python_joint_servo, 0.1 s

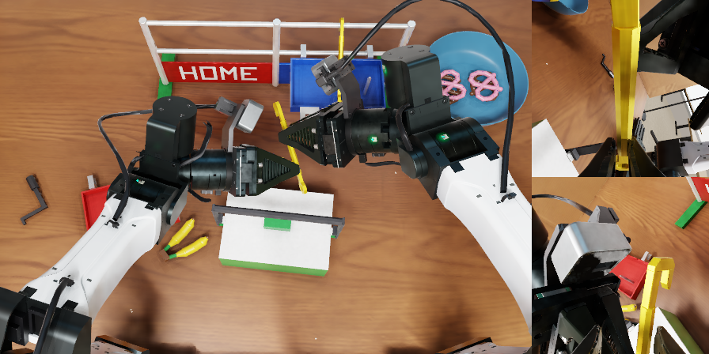R joints 21 87 68 -26 -49 8, 324 1 244, 17 87 -46, 62 -46 -64, 30. L joints -18 84 44 7 63 -35, 286 5 206, 10 -96 -25, -43 -27 86, 7. Camera 28 32 901, 33 1 -94, 1 -100 -1
right.servo_j([0.372, 1.522, 1.193, -0.454, -0.864, 0.140])
right.gripper.move(0.030)
left.servo_j([-0.311, 1.471, 0.761, 0.130, 1.104, -0.602])
left.gripper.move(0.007)

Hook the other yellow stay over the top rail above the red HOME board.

right.servo_j([0.379, 1.523, 1.155, -0.448, -0.848, 0.167])
left.servo_j([-0.309, 1.470, 0.766, 0.120, 1.115, -0.594])
left.gripper.move(0.000)
